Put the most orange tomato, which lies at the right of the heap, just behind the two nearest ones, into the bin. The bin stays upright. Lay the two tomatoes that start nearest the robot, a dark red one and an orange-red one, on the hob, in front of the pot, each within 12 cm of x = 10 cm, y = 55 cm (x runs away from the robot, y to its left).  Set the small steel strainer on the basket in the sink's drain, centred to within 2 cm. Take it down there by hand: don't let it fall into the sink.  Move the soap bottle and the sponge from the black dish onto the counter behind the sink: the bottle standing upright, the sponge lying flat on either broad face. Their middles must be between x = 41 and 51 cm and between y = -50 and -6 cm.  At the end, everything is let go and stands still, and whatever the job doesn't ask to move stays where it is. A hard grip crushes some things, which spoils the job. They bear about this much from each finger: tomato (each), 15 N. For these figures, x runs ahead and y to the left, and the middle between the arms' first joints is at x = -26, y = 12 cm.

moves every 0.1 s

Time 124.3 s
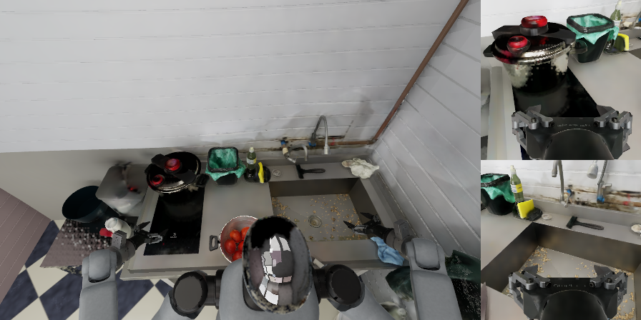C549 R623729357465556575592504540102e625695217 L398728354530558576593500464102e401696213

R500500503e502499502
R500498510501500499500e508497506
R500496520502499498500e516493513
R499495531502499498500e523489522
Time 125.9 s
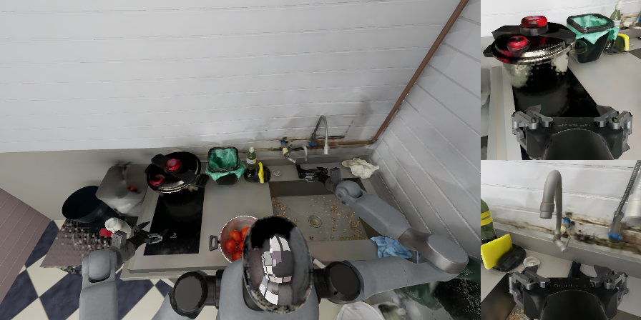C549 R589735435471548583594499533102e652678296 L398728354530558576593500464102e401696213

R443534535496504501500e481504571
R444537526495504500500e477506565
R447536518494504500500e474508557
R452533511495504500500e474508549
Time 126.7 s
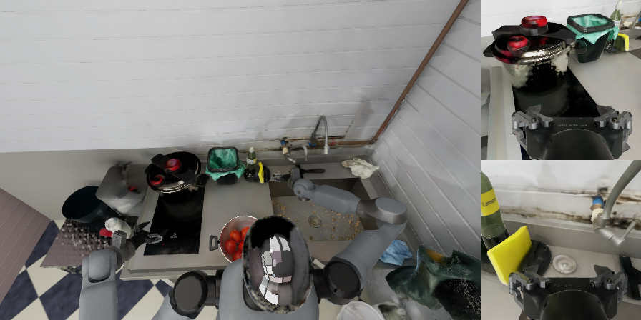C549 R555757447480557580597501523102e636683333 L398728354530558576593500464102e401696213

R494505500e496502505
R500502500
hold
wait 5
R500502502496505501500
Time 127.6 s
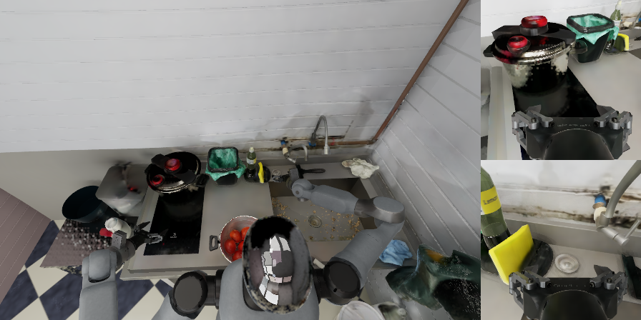C549 R555759447482559579598502521102e634683335 L398728354530558576593500464102e401696213

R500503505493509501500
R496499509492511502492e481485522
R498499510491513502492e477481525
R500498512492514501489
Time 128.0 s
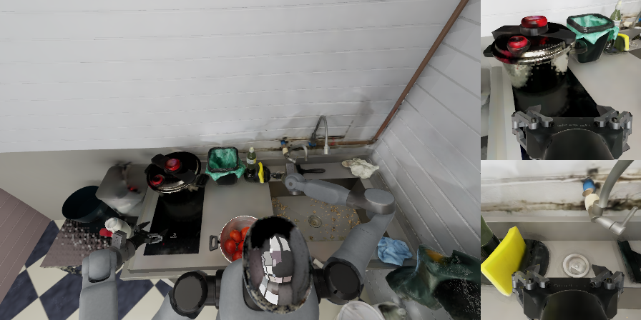C549 R554760449494569572600506503095e627679343 L398728354530558576593500464102e401696213

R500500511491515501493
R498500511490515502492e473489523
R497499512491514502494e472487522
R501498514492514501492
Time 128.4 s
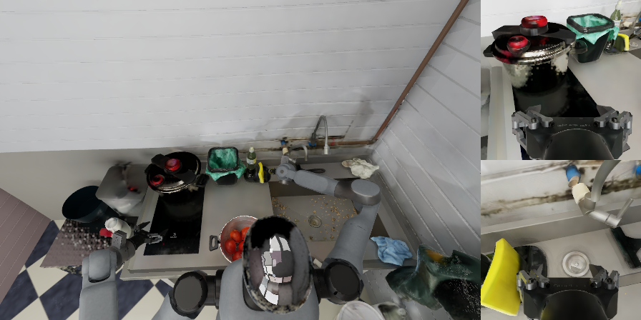C549 R554762452506579561598508480086e616676352 L398728354530558576593500464102e401696213

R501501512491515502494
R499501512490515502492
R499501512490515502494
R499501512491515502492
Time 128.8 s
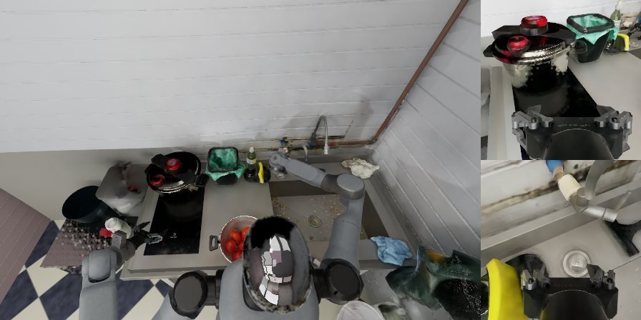C549 R553763455516588545591505458077e604677359 L398728354530558576593500464102e401696213

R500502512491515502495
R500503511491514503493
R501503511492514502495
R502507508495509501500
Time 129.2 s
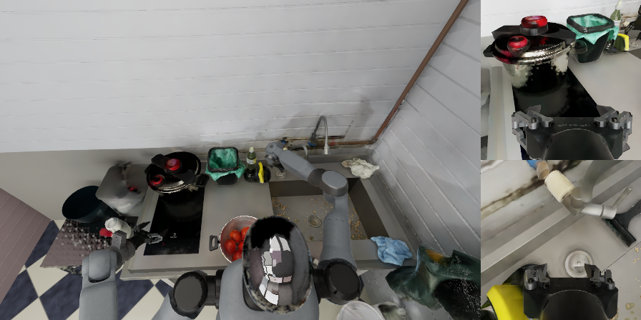C549 R553765458520593531581501442069e592680364 L398728354530558576593500464102e401696213

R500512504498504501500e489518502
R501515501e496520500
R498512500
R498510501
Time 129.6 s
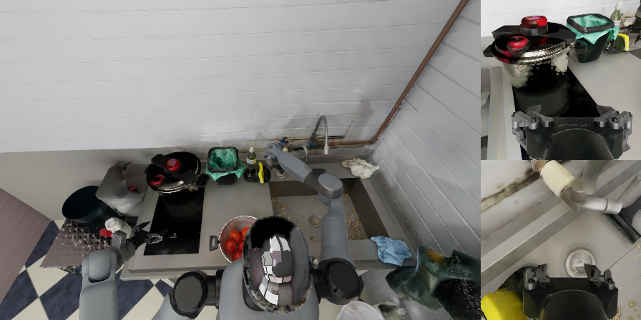C549 R553770459521594529580501440069e589685364 L398728354530558576593500464102e401696213

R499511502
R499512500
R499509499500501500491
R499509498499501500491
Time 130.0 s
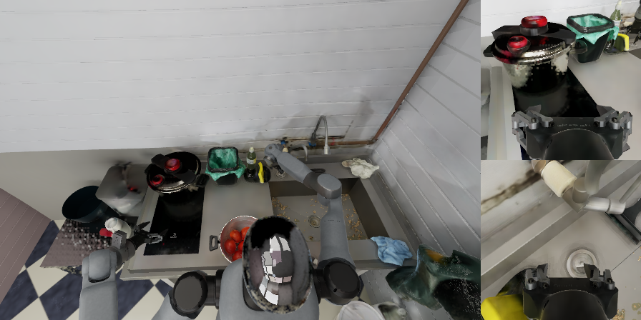C549 R553771460521593530579501439066e588686364 L398728354530558576593500464102e401696213

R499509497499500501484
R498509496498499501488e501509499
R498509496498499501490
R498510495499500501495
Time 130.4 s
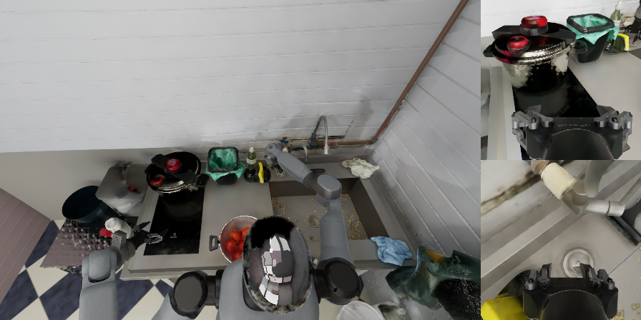C549 R554770460521593530579501439053e588687364 L398728354530558576593500464102e401696213

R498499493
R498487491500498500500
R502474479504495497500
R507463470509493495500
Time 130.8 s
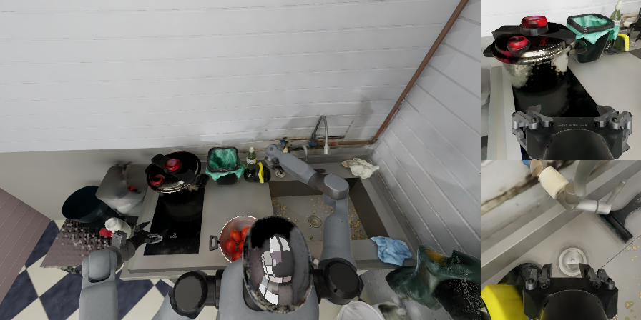C549 R555764454523591534581501441051e596683362 L398728354530558576593500464102e401696213

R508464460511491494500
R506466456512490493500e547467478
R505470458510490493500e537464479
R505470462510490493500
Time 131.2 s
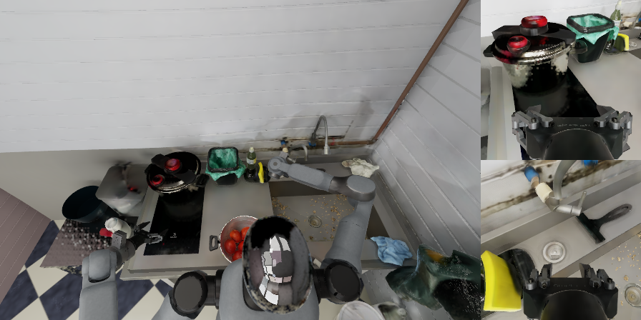C549 R558751439527582550587502451051e613673354 L398728354530558576593500464102e401696213

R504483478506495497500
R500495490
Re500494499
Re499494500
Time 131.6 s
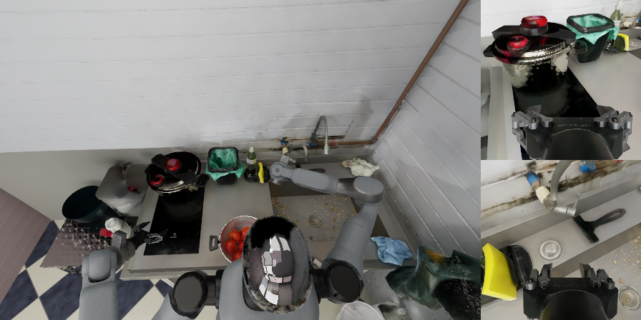C549 R559749434526580553589502454051e617670351 L398728354530558576593500464102e401696213

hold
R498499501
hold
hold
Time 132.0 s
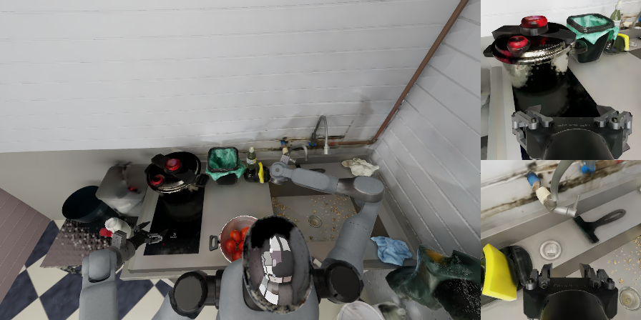C549 R559748435526580553589502454051e617670351 L398728354530558576593500464102e401696213

hold
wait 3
R500504504499499500506
R500508509498498500506
R501510511498499500505
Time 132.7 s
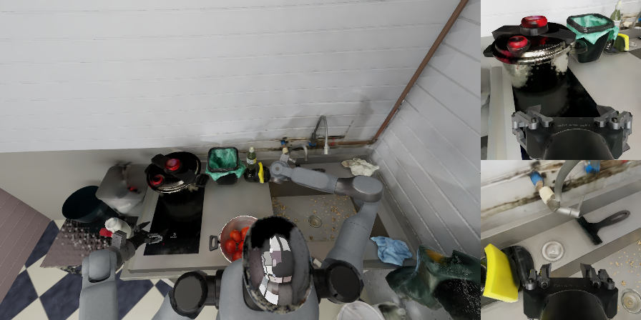C549 R558750437525581553590501456055e616670352 L398728354530558576593500464102e401696213

R501510512498499501500e494496504
R501510512e494496503
R504504508
R501506507499499500510
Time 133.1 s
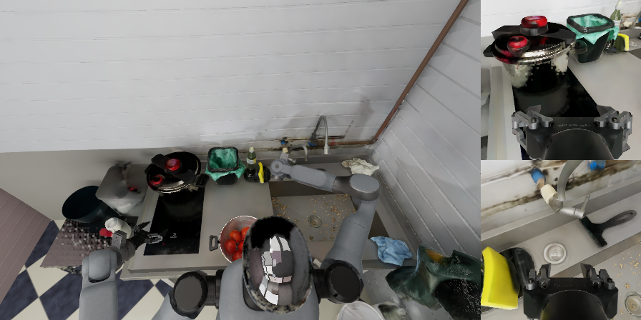C549 R558753441523582552590502457057e614669353 L398728354530558576593500464102e401696213

R500509510498498500510
R502510512498498500507
R501510512
R501510511498499501500
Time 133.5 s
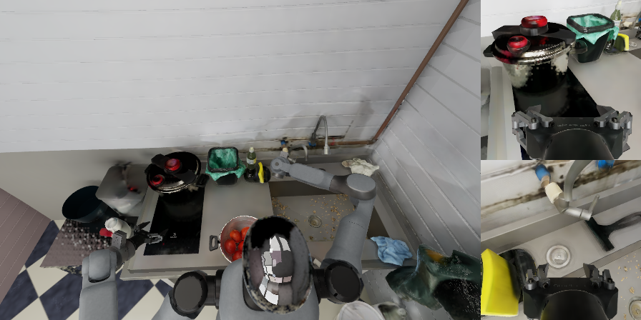C549 R558756445521583551592501460065e612671354 L398728354530558576593500464102e401696213

R501510511
R503507509499500500500
R501508508499499500507
R501510509498498500507
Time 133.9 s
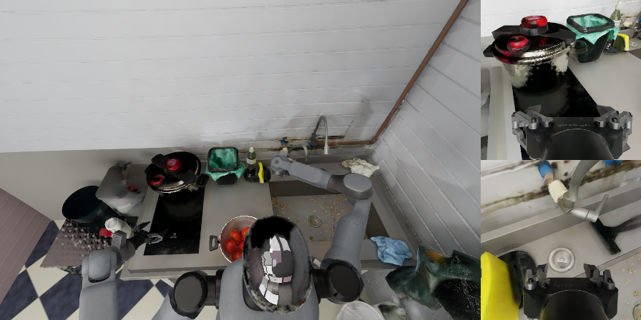C549 R558759449519585550592501462069e610672355 L398728354530558576593500464102e401696213

R502512510498499500505
R502511510
R502511508499499501500
R502510507
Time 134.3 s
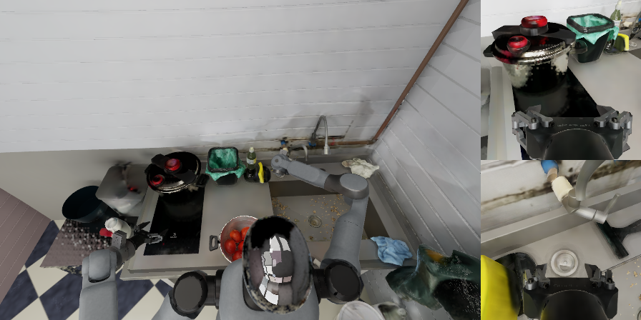C549 R558763453518586549593502463072e608674357 L398728354530558576593500464102e401696213

R503509506
R501509504
R501509503
R502508503
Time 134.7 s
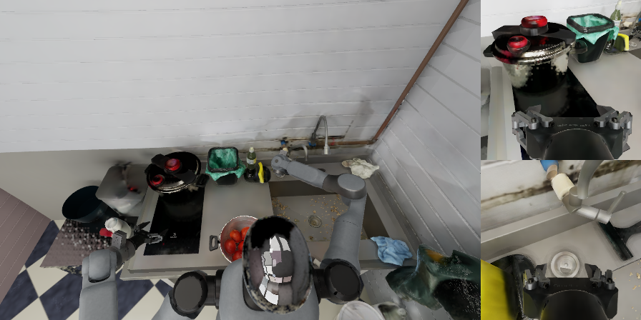C549 R558766455518586549593502463072e607676357 L398728354530558576593500464102e401696213

R502507503499499500500
R502507502
R502506502
R501506501
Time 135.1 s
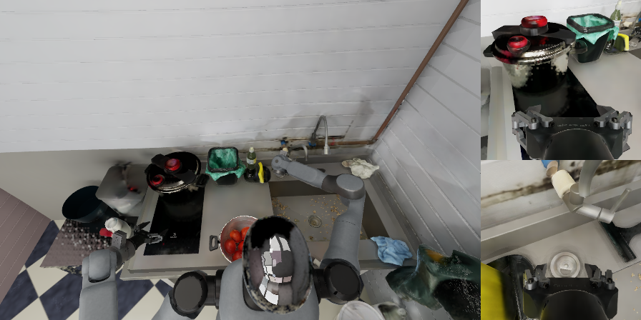C549 R558768455517586548593502464072e606677358 L398728354530558576593500464102e401696213

R501505502
R502505501
R502505501
R501506501
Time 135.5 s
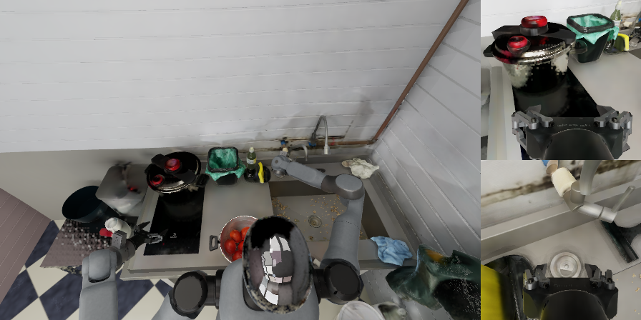C549 R559770456517586548593502464072e606678358 L398728354530558576593500464102e401696213

R501506501
R501506501
R502505501
R502505501
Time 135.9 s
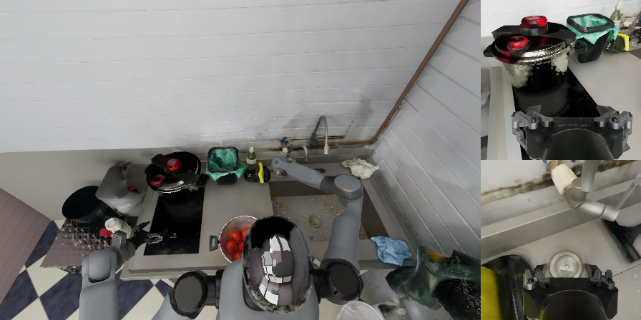C549 R559772457517586548593502464072e605679358 L398728354530558576593500464102e401696213

R501504501
R501503500500500499490
R501502500500500500490
R501502499499500500482
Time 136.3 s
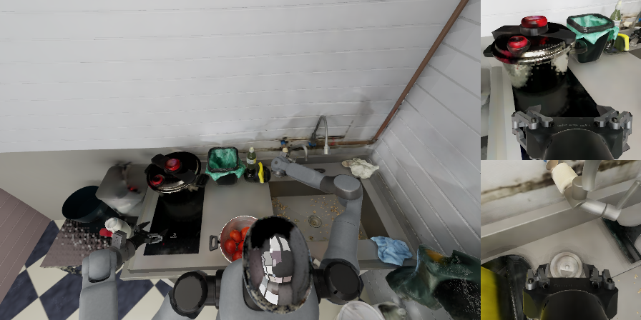C549 R559773457517586548593502464062e605679358 L398728354530558576593500464102e401696213

R501502499499500500487e498496501
R501502500500501500490
R501502500500500499491
R500502499500500500492
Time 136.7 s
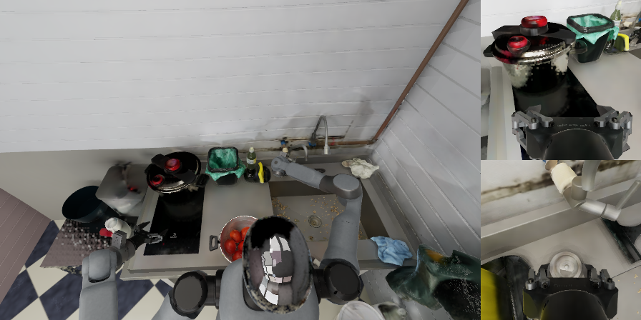C549 R559773457517586548593502464059e604678359 L398728354530558576593500464102e401696213

R501502499500500500492
R501502498
R501502499
R501502499
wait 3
R501496499
R501491499
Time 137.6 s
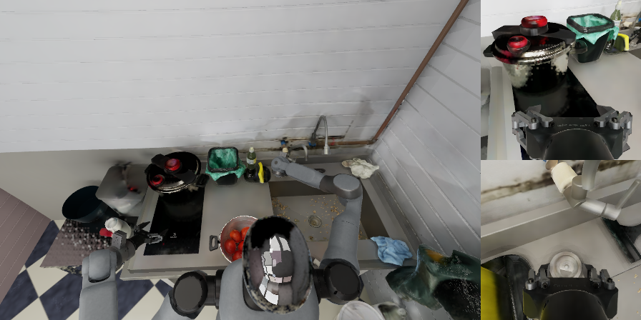C549 R559772456517586548593501464059e605677358 L398728354530558576593500464102e401696213

R503479494502499499490
R504468490505499498490
R507465478511497497490
R508467467515494496490
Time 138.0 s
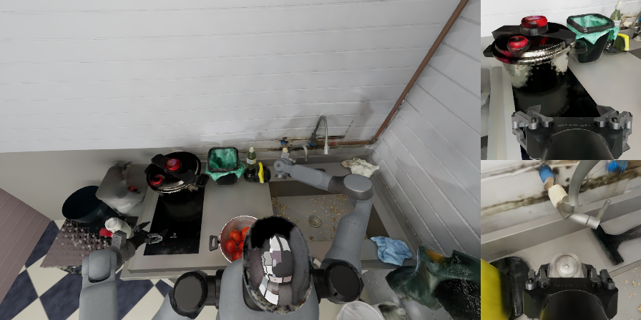C549 R562761451519579558594502466059e613672353 L398728354530558576593500464102e401696213

R509474460514494495490
R506475463513494496490
R501485477507496498490
R500495491
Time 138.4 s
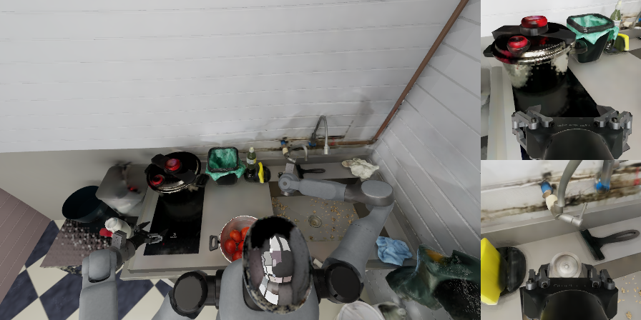C549 R565754440519569569596501473059e624669345 L398728354530558576593500464102e401696213

R500497500
R501497502
R501497501
R501497501
R501498501
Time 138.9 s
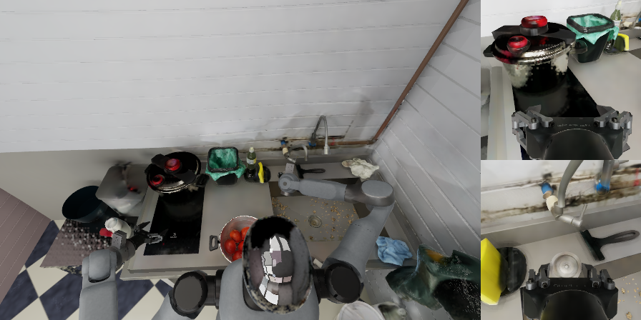C549 R565753440519569570596501473059e624669345 L398728354530558576593500464102e401696213

R500498501
hold
R504512496499501501490e501502499
R517546485494505504490e504508498
R537589466488510507490e507515495
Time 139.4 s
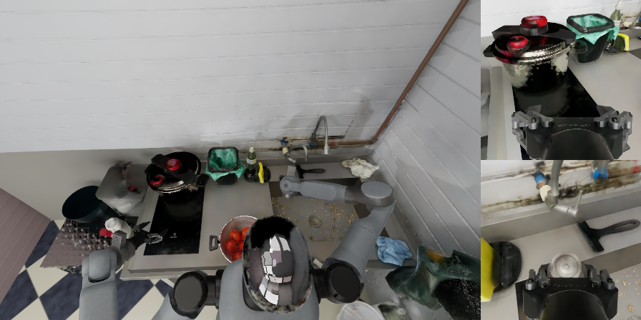C549 R568765436519573566595505468059e625671344 L398728354530558576593500464102e401696213

R559615448485516508490e510520492
R576621433485519506490e512523490
R586612425488520503490e512523489
R586593424491519500490e511520489
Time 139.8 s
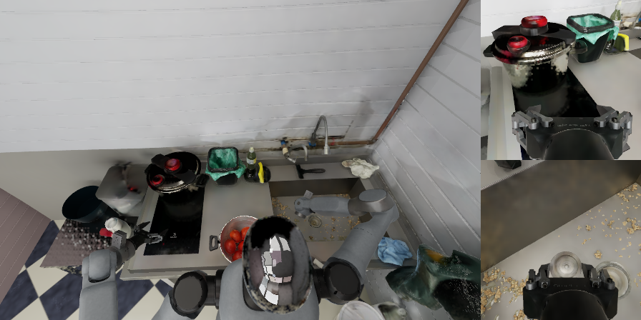C549 R597809410526585546582506443059e629679341 L398728354530558576593500464102e401696213

R574568434494515498490e508516491
R549539456496509497490e505510494
R521515481498503498490e502504497
R503503498
